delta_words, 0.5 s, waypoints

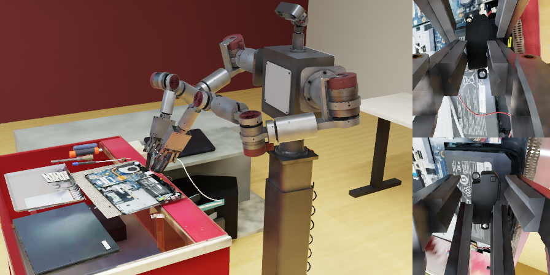R -206 774 1773, -21 91 -37, 79 38 49, 41. L -188 764 1749, -48 85 22, 83 36 42, 18. Camera 839, 0 34 94, 100 0 0

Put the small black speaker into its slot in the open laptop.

R right 1 up 1 away 1 tipaway 0 close 41 L right 0 close 18
